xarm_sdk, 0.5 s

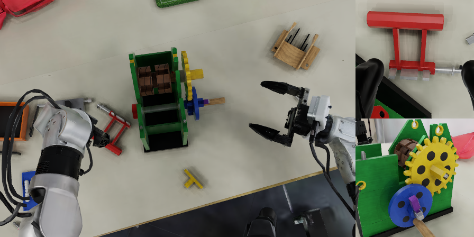R 298 -172 162, 55 83 11, 83 -55 -1, 81. L 354 157 83, 8 -14 -99, 74 67 -4, 53. Camera 149 32 835, 24 -7 -97, -27 -96 0
right.set_servo_cartesian([297.5, -172.0, 161.9, -5.4, -83.8, -118.2])
right.set_gripper_position(839)
left.set_servo_cartesian([353.7, 156.8, 83.2, -177.6, 9.1, 132.4])
left.set_gripper_position(549)

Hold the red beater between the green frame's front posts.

right.set_servo_cartesian([297.6, -171.9, 162.1, -4.9, -83.8, -118.6])
right.set_gripper_position(850)
left.set_servo_cartesian([365.2, 155.3, 84.9, -181.6, 9.6, 130.6])
left.set_gripper_position(542)
